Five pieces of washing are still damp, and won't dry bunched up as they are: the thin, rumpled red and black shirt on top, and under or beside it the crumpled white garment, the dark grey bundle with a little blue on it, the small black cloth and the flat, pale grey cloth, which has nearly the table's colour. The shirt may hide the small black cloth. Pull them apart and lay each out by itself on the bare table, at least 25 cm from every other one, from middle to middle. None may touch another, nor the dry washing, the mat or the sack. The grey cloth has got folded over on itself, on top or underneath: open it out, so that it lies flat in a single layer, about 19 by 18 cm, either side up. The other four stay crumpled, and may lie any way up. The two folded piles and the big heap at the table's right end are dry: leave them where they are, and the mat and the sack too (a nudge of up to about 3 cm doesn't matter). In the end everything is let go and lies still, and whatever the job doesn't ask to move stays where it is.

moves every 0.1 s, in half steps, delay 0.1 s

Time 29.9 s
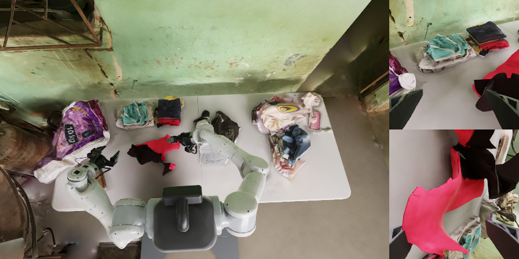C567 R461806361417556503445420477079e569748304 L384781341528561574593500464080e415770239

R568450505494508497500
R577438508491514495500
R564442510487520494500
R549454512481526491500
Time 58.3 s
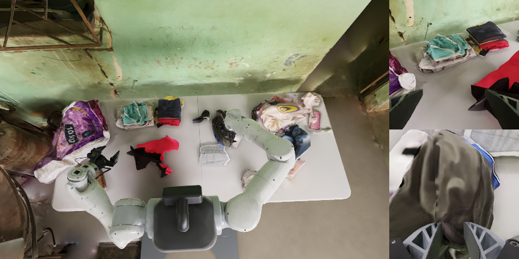C567 R545810383498598520401500489022e584706311 L384781341528561574593500464080e415770239

R544474494
R562468486499510499481
R563466479500516500487
R557470476499514501488
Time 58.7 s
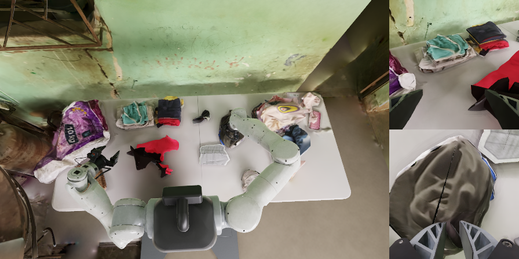C567 R555805380500598518400501494013e589704307 L384781341528561574593500464080e415770239

R554484473499516504488
R545496471499516504488
R540502471499514501490
R529508480501510501490
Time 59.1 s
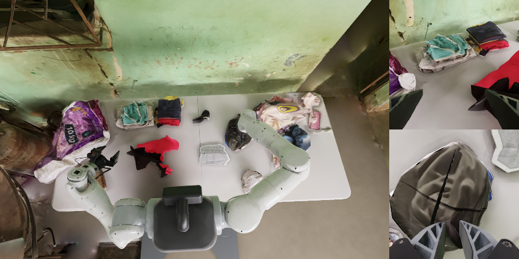C567 R564803374500599517400499503013e594703300 L384781341528561574593500464080e415770239

R521512486501506501490e508494488
R518516486e504494496
R510504495
R504504498
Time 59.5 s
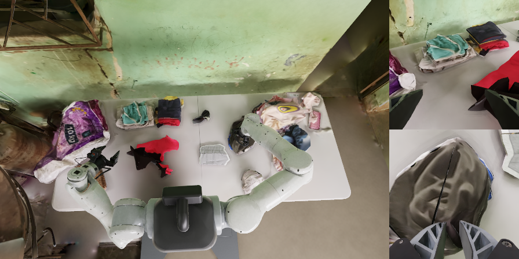C567 R567806372499599517400499506013e596703298 L384781341528561574593500464080e415770239

R506510497
R507512495
R508514494
R508512494499502501490
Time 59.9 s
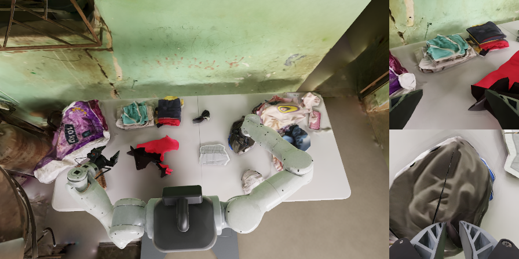C567 R568807372499598518400498505013e596703298 L384781341528561574593500464080e415770239

R508512494
R508510494
R507508495
R504506496
